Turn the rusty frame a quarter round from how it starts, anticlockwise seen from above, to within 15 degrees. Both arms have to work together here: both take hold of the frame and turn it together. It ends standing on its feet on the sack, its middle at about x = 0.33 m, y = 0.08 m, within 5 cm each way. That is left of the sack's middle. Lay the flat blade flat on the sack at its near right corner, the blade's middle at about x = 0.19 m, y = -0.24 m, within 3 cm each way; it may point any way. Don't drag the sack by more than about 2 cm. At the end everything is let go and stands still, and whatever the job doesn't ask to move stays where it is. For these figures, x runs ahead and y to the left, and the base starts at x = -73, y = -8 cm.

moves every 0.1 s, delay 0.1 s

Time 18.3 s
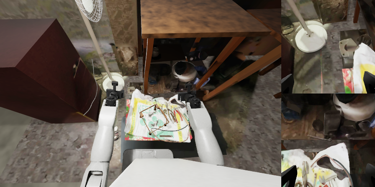C560 R590683361509562578599485501089e580651211 L447679367494559580599514497089e452651215 E500560

R501505500e500507500 L500505500e500507500
R500506500e500507500 L500506500e500507500
R500505500e500506500 L500505501e500506500
R500504500e500506500 L500504500e500506500
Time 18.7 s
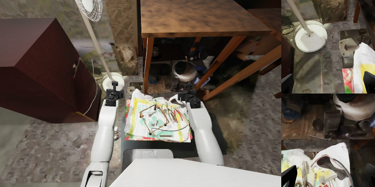C560 R590683362509562578599485501089e580651211 L447680367494559580599514497089e452651215 E500560

R500504500e500507500 L500505500e500507500
R500505500e501508500 L500505500e499508500
R500506500e501508500 L500506501e500508501
R500505500e500506500 L500504500e500506500
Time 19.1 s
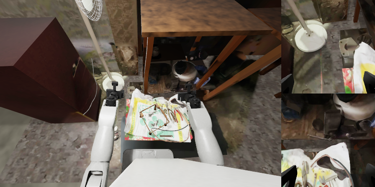C560 R590683362509562578599485501089e580651211 L447680367494559580599514497089e452651215 E500560

R501505500e500506500 L500504500e500506500
R500505500e500507500 L500504500e500507500
R500505500e500508500 L500505500e499508500
R500506500e500508500 L500506500e500508500
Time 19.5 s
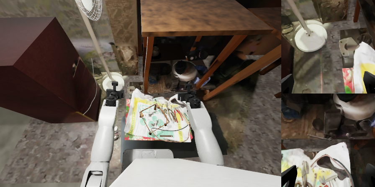C560 R590683362509562578599485501089e580651211 L447680367494559580599514497089e452651215 E500560

R500505500e500506500 L500504501e500506500
R500503500e501505500 L500503500e500505500
R500502500e501504500 L500502500e499504500
R500502500e500504500 L500503500e500504500
R501502500e500504500 L500502500e500504500
R500502500e500504500 L500502500e500504500
R500502500 L500503500
R500502500 L500502500
R500502500 L500502500
R500502500
R500502500
R500502500 L500502500
R500502500 L500502500
R500502500 L500502500
R501502500 L500502500
R500502500 L500502500
R500502500 L500502500
R500502500 L500502500
R500502500 L500502500
R500502500 L500502500
R500502500 L500502500
R500502500 L500502500
R500502500 L500502500
R500502500 L500502500
R500502500 L500502500
R500502500 L500502500
R500502500 L500502500
R500502500 L500502500
R500502500 L500502500
R500502500 L500502500
R500502500 L500502500
R500504499500500500470 L501504499500502500471
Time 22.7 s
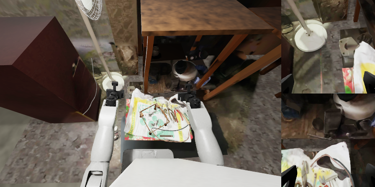C560 R590683362509562578599485501089e580651211 L447680367494559580599514497089e451651215 E500560

R499505499500499500470 L501505499500505500471
R498508498500498500483 L503509497500510500483
R497511497499497500500 L502511495499514501500
R494516494498496500500 L506517489498521501500
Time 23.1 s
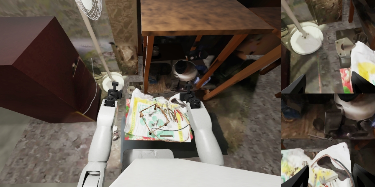C560 R590684362508562578599485502058e581651210 L448680367502559581598513488058e446651214 E500560

R492519492498495501500 L508520487498526501500
R490520490497495501500 L509522484497528502500
R490520489497495500500 L508523484497528503500
R489519490497495501500 L511521484497528503500
